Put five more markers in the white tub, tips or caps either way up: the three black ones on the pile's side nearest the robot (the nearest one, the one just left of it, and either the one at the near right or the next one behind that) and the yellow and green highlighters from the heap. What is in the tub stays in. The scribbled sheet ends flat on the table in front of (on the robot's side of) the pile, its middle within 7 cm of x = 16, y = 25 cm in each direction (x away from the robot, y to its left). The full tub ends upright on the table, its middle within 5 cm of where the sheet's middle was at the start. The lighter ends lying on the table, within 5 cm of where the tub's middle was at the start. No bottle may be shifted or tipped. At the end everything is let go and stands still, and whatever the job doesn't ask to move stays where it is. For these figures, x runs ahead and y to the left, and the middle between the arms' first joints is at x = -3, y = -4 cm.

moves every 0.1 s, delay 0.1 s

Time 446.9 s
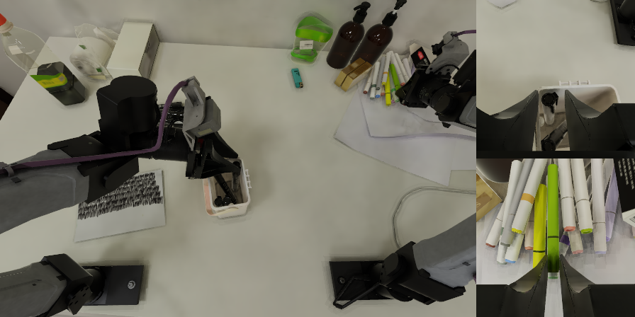C566 R619629361505552585600500494012 L501600292596527502506485401027

R498450501504501501490 L502480512506500503500
R496442501505503501490 L500482514507499504500
R491440499503504502490 L499484515507499506500
R488438497502506503490 L499485517507499506500
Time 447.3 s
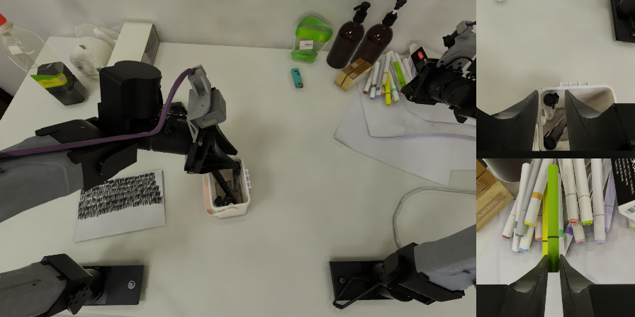C566 R617621356504556583600505492012 L500598293594534500506483402027

R484441496502508503490 L499486519508500508508
R476449493501508504490 L498490520507500509508
R473458491500508505490 L498490521508500509506
R473462489499510505490 L498490521509499510500
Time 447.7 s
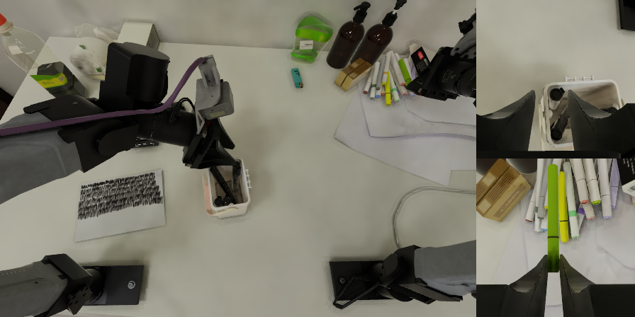C566 R610611349505563578598511485012 L499597295590544499507484401034

R473464487498511506490 L497491521508499510500
R474464489499511506490 L497492521508499510500
R474463489500511506490 L497494521508500511500
R473464488499511506490 L497495520507500511500
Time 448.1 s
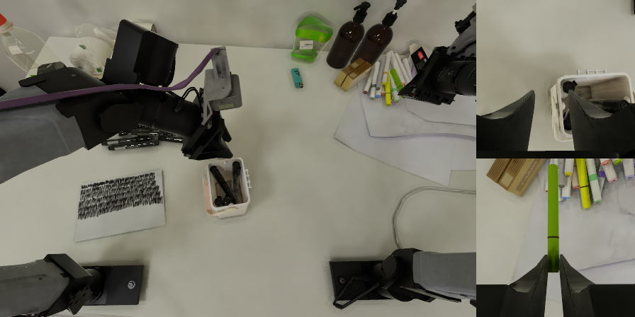C566 R600607341506572569595517475012 L497597299584555500508487401035

R473465488499511506490 L497495520508500511500
R473465489500511506490 L497496519507500511500
R472465488499512506490 L496497519507500511500
R473467488499511506490 L498498517506501511500
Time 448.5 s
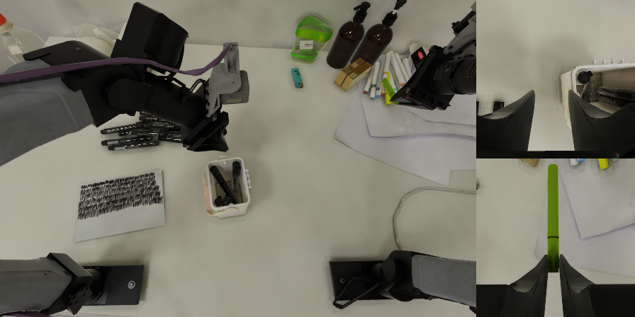C566 R590602332505580560591522464012 L495599303576565502510491401035

R472466489500512507490 L498500516506501511500
R472467487499512507490 L498500516506501512500
R472469488500511507490 L498501515506500512500
R471469488500512507490 L498501516506500512500
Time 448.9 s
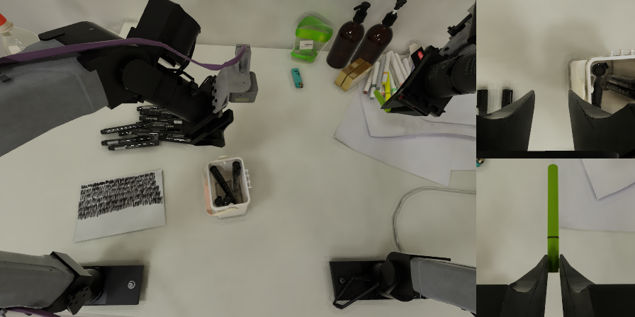C566 R580598323503586550585524453012 L493601307567574502510494401035

R470470486499512508490 L497502515505500512500
R470470487499512507490 L497502515505500512500
R470471487499512508490 L497503515505501512500
R469471486499512508490 L497503515505501512500
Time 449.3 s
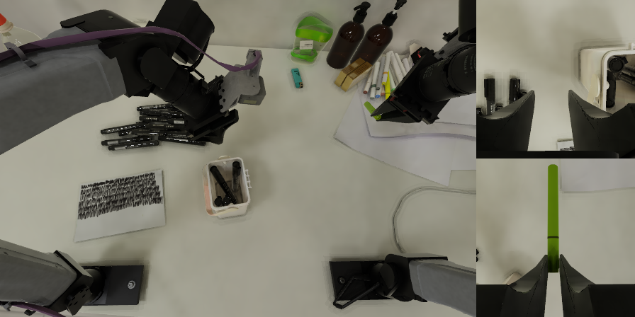C566 R570593315500591541578526443012 L492604309557582503510496401035

R470473486499512508490 L497503515505501512500
R468473486499512508490 L497504515505500512500
R467473484499512509490 L497504515505500512500
R468474485499511509490 L497504514504500512500
